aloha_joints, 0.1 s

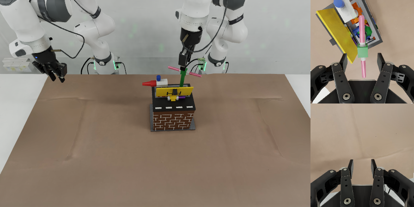R joints 32 -17 -35 -116 -10 101 15, 484 -462 295, 0 -1 -100, -22 -98 1, 40. L joints -37 0 -1 -89 0 92 80, 468 89 366, 2 -1 -100, -91 42 -2, 60. Camera 1058 -40 876, -60 1 -80, 0 100 1
[-0.654, 0.000, -0.022, -1.557, 0.003, 1.599, 1.401, 0.68, 0.563, -0.301, -0.610, -2.017, -0.172, 1.768, 0.259, 0.46]

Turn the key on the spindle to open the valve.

[-0.654, 0.012, -0.022, -1.546, 0.004, 1.582, 1.408, 0.68, 0.563, -0.301, -0.610, -2.017, -0.172, 1.768, 0.259, 0.45]
